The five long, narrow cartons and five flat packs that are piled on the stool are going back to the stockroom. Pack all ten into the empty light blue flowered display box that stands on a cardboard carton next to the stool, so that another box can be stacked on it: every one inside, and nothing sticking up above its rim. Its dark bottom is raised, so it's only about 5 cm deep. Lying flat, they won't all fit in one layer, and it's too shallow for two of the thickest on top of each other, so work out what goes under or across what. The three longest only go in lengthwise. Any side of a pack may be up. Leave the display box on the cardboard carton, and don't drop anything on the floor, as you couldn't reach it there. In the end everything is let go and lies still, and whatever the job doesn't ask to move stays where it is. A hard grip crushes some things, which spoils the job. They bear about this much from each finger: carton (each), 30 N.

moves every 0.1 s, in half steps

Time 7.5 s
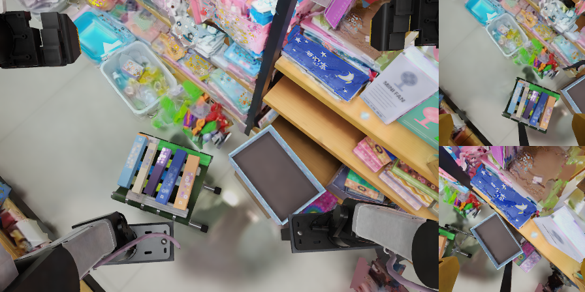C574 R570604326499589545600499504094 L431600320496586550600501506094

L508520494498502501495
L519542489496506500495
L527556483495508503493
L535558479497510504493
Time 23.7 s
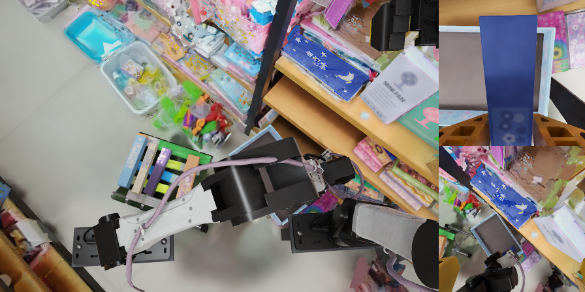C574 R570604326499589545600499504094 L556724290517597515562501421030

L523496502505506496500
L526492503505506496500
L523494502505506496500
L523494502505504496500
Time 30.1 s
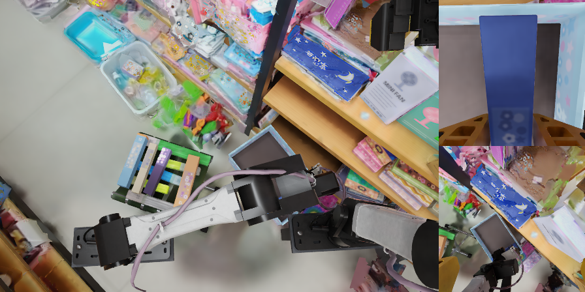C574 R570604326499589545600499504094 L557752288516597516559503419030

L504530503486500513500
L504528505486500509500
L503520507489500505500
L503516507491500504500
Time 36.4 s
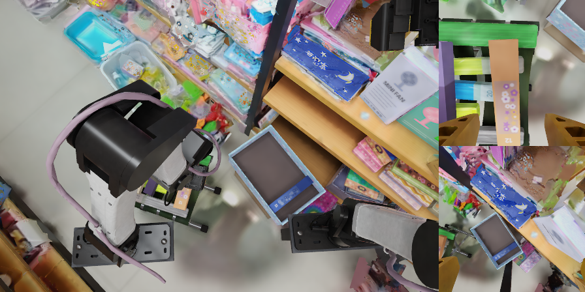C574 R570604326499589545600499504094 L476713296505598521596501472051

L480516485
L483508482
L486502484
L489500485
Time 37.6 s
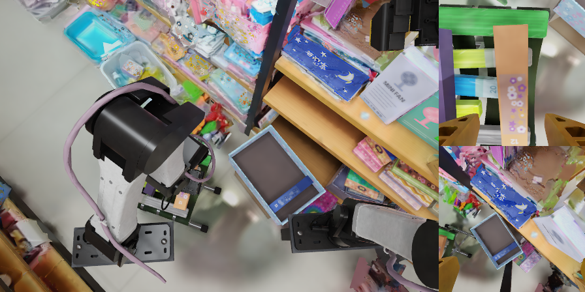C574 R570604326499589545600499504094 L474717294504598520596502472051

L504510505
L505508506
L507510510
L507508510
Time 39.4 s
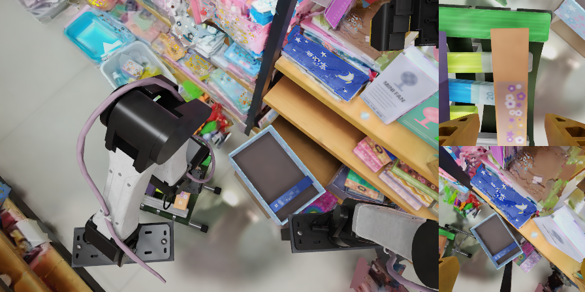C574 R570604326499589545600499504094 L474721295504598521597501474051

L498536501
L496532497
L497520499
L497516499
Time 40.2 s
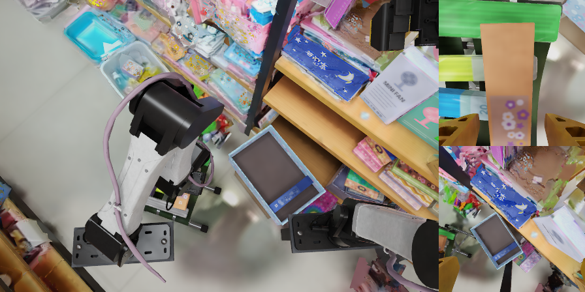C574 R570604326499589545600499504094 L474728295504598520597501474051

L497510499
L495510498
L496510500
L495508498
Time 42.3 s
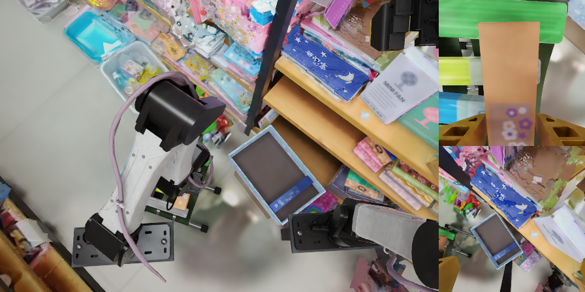C574 R570604326499589545600499504094 L474730295504598520597501474036

L498500496500500500493
L500500500500500500493
L501500502500500500495
L500500500500500500495
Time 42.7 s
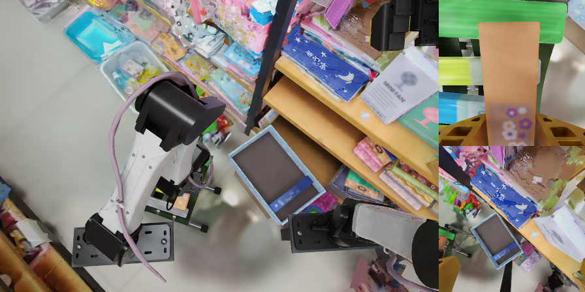C574 R570604326499589545600499504094 L474730295504598520597501474033

L508480512503500496506
L517460523508500494500
L521440526510500493500
L524430522510500493500
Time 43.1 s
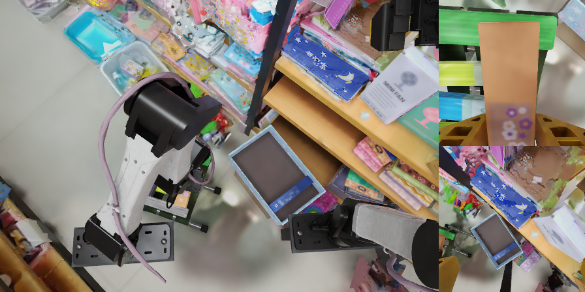C574 R570604326499589545600499504094 L475725297505597522597501474033

L538432515506506495500
L553436515505508496500
L576448517506514493500
L593456529509514491500
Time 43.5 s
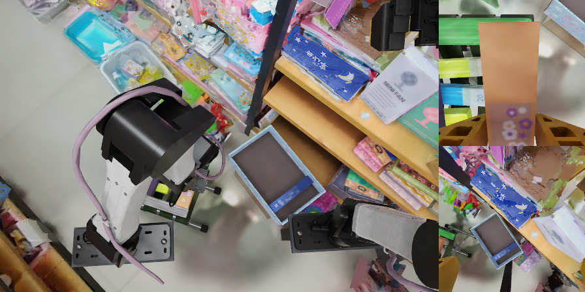C574 R570604326499589545600499504094 L480717295505598519595502468033

L601468532511516490500
L600472530509516491500
L599476529509516491500
L601480528507516492500
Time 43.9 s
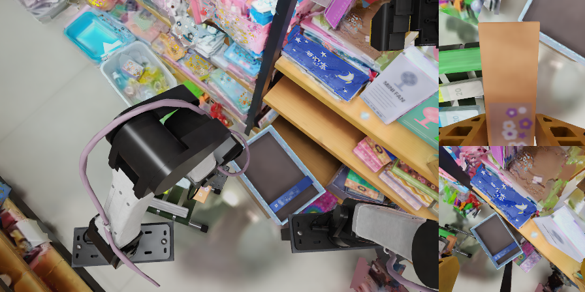C574 R570604326499589545600499504094 L494715298509598520591501458033

L600486526508516494500
L596492521505516496500
L589500516504518498500
L588500514504518498500
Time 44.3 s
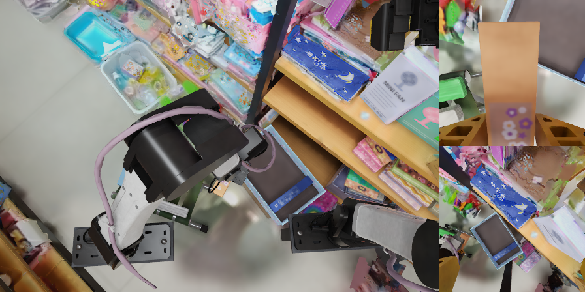C574 R570604326499589545600499504094 L508715301512597521586500450033

L593502514504520498500
L593504514504522498500
L592510512504522498500
L591514511504524498500
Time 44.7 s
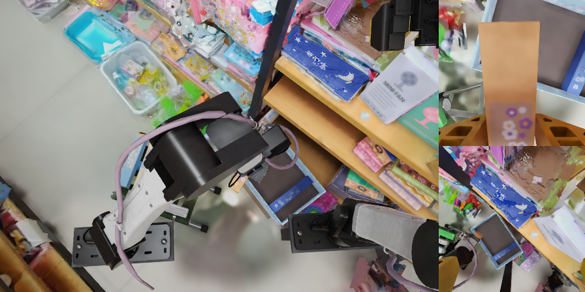C574 R570604326499589545600499504094 L521717304513597520581501441033

L591518511503524496500
L591520511503524496500
L588528510503524496500
L588534505502526495500
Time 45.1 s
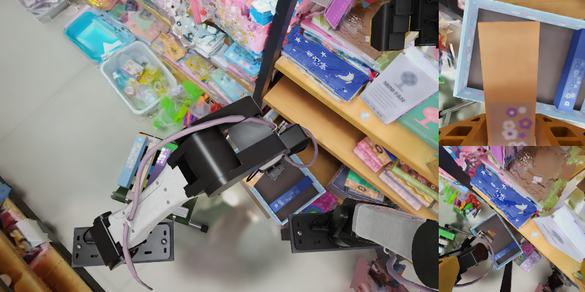C574 R570604326499589545600499504094 L533722307516597521574502433033

L578542501502526495500
L565546498501524497500
L552546498501522497500
L547542496500520496500
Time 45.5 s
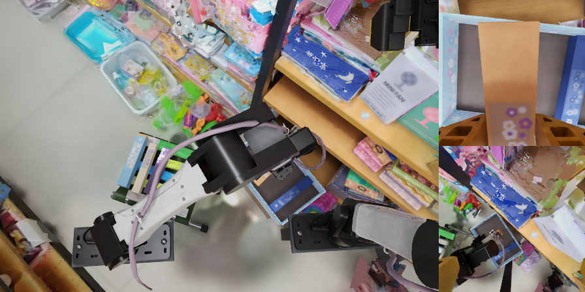C574 R570604326499589545600499504094 L540731308517597520568503426033

L540536495501518493500
L538532496501518493500
L533528496501516493500
L531524495499514494500
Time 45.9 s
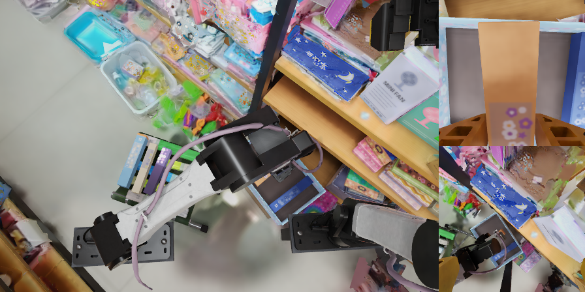C574 R570604326499589545600499504094 L541737308519596519563503422033

L529514495499512494500
L529502495499508494500
L530496497501506493500
L530494499501506493500
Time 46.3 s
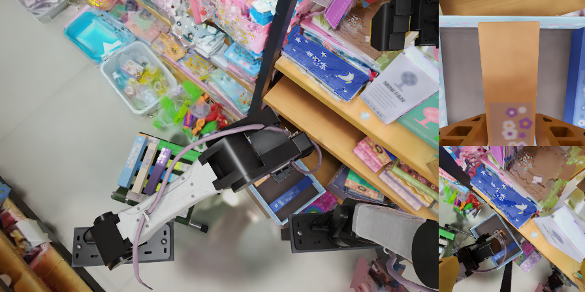C574 R570604326499589545600499504094 L541739308519596518561503421033

L528494498501506493500
L527494496501504493500
L522496494500504496500
L514504496
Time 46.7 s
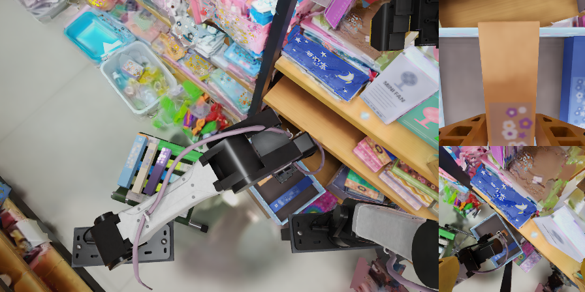C574 R570604326499589545600499504094 L545739308522596519560502420033

L505512497
L497514499
L496516500
L501516502
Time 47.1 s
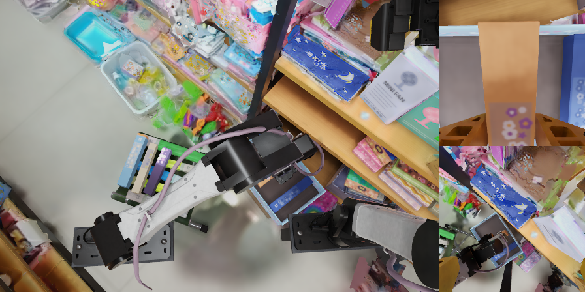C574 R570604326499589545600499504094 L545741307521596518559502420033

L502514504
L501512502
L498508501
hold
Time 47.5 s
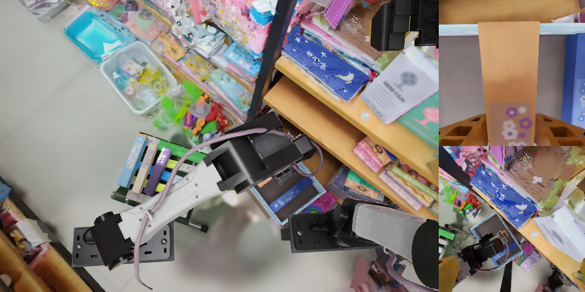C574 R570604326499589545600499504094 L545743307521596518559502420033

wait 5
L501506497
L502512495500502500500
L498518492
L494522492
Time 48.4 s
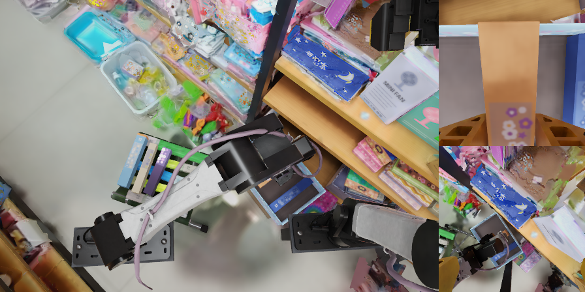C574 R570604326499589545600499504094 L545745307522596518559502419033

L492524493
L492526493
L492526493
L493526494
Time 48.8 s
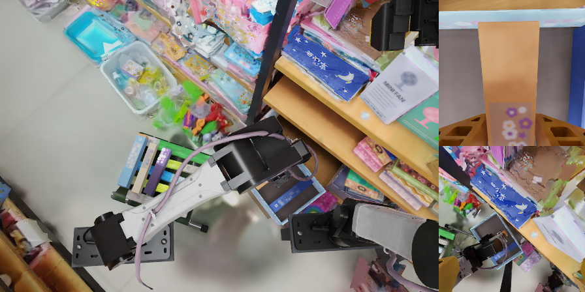C574 R570604326499589545600499504094 L544749306522596518559502419033

L498526496499500503500
L502528499497500504500
L503528501493500510500
L500528500490500516500
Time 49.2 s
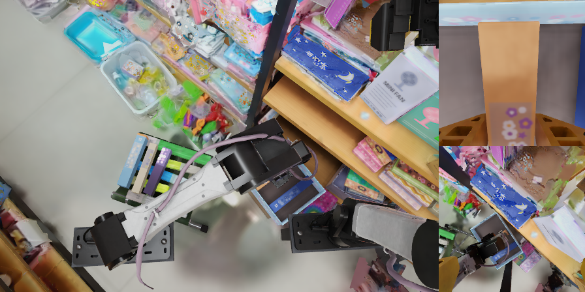C574 R570604326499589545600499504094 L544754306519597516559502419033

L503526501489500514500
L504522503492500511500
L501516502493500508500
L496516502494500507500
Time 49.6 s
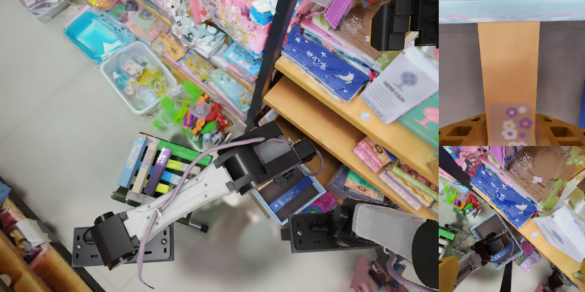C574 R570604326499589545600499504094 L546758307514598512558502419033

L496516500495500504500
L493514499
L490512498
L490512498
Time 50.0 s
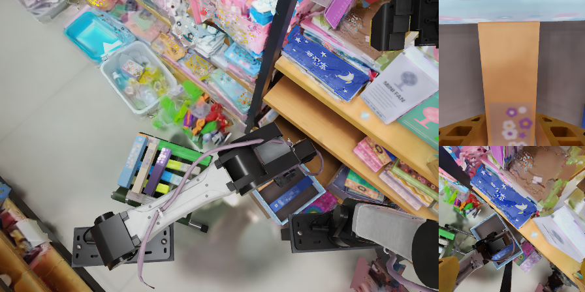C574 R570604326499589545600499504094 L546760307513598511558501419033

L491508500
L490506498
L491504500
L491504500
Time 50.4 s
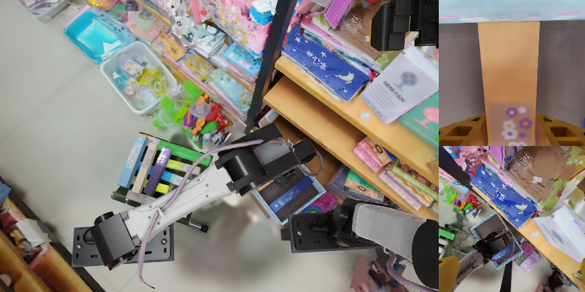C574 R570604326499589545600499504094 L546760307513598511558501418033

L491504500
L490502498
L493502499
L494502501
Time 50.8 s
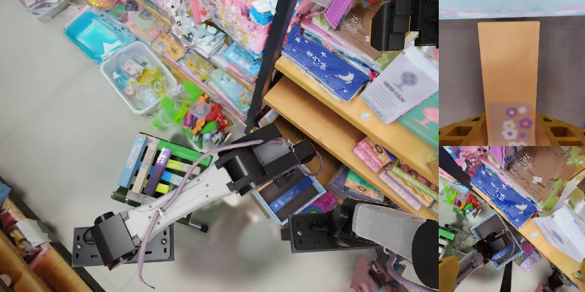C574 R570604326499589545600499504094 L546761306512599510558501418033

L496502502
hold
hold
hold
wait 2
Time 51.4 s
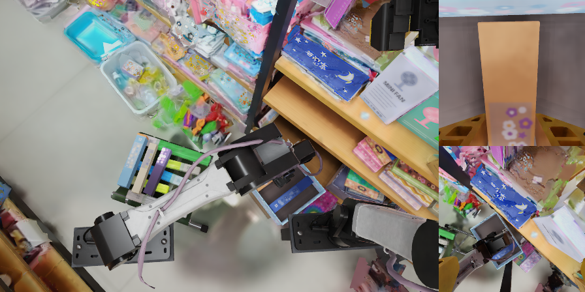C574 R570604326499589545600499504094 L545761306512599510558501419033

hold
hold
hold
L500498500500500500514
L500500500501500502514
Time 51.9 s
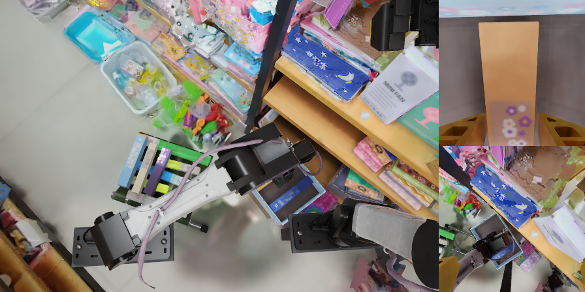C574 R570604326499589545600499504094 L545761306512599510558501419042

L500500500501500502509
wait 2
L496502497
L514470507503500496500
L532438516505500491500
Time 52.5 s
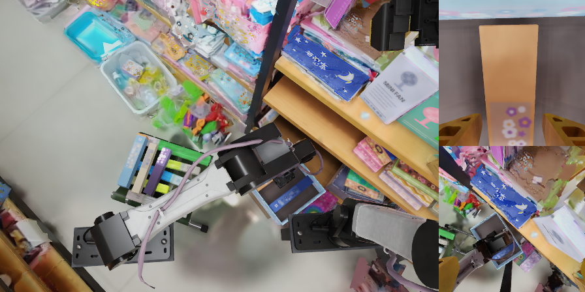C574 R570604326499589545600499504094 L545760306512599510558501419047

L529418515503500492500
L529398515505500491500
L525374515505496491495
L513362509503492492495
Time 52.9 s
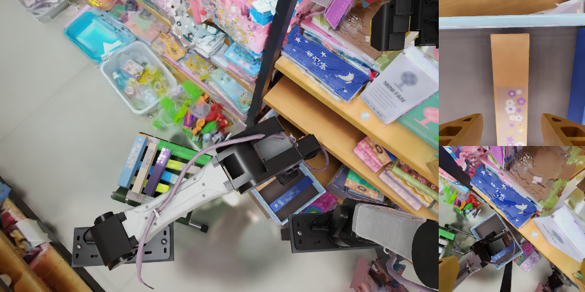C574 R570604326499589545600499504094 L546749307512599511558501419044

L492354506504486494500
L478352504502480495500
L454358501503476496500
L438366505503474496500
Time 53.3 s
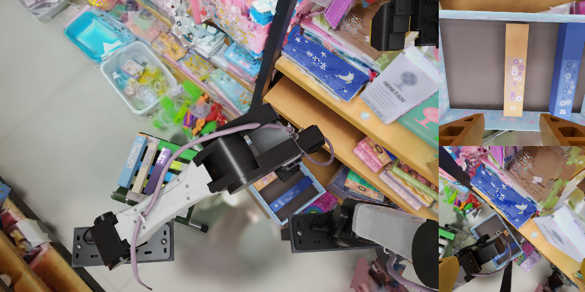C574 R570604326499589545600499504094 L541729305512599511564501423043

L422386503504476498500
L414402505504476498500
L415424502504478498500
L420438504505480497500
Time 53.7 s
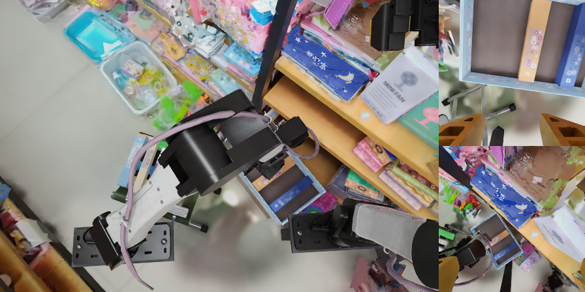C574 R570604326499589545600499504094 L526716305509599511571501430043

L425448504505484497500
L424454502505484497500
L422458503507484497500
L422460503507486497500
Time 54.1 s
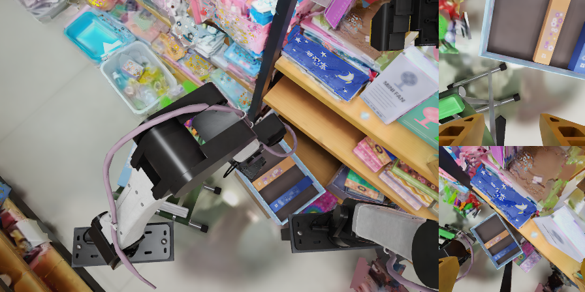C574 R570604326499589545600499504094 L513712304508599512577501436043

L420464504507486497500
L420468504507486497500
L419474502507488497500
L419478500507490497500
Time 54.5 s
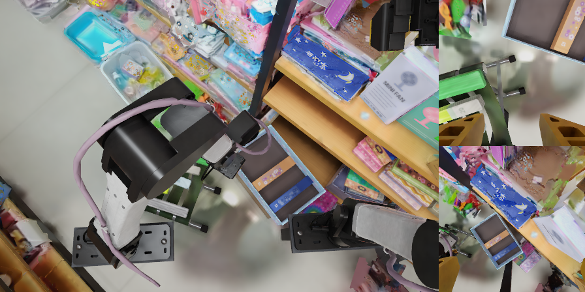C574 R570604326499589545600499504094 L499709303508599513582501443043

L418482499505490497500
L417484497505492497500
L419486496505492497500
L419488496505494497500
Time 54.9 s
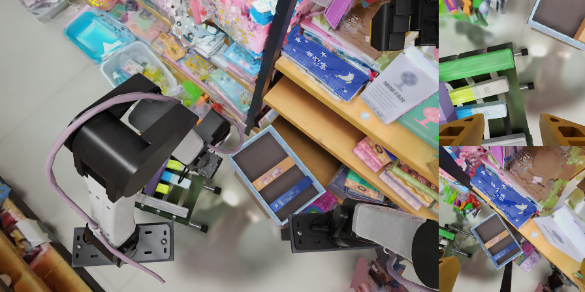C574 R570604326499589545600499504094 L485709303506599515587502450043

L420490495505494497500
L420490493505494497500
L423492492505494496500
L423494492505496496500
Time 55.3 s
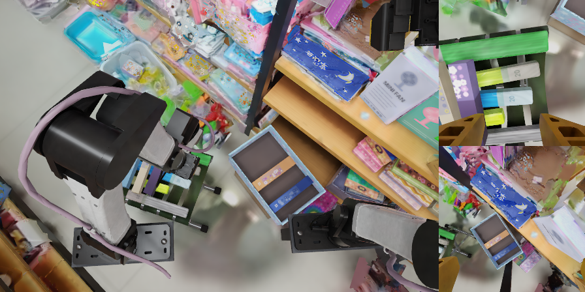C574 R570604326499589545600499504094 L470709303505598517590503457043

L428498492503498496500
L433500489503498496500
L444502493
L451506490504502498500
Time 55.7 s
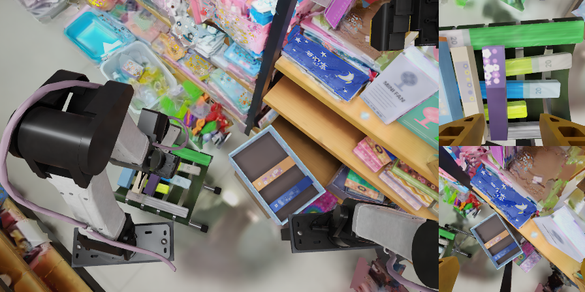C574 R570604326499589545600499504094 L458710304505598519593503463043

L460512485501502497500
L465518477
L478522477497502499500
L488524479
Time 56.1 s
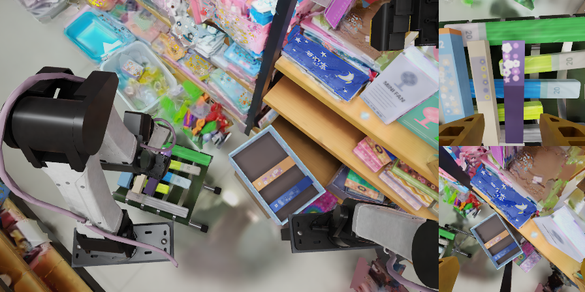C574 R570604326499589545600499504094 L453713304504598520593503464043

L497516479
L497508479
L501500484
L502498486
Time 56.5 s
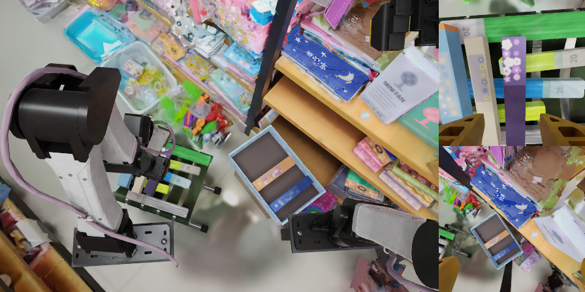C574 R570604326499589545600499504094 L452715303504598519593503463043

L502498486
L502498486
L502498490
L501504497501498497500
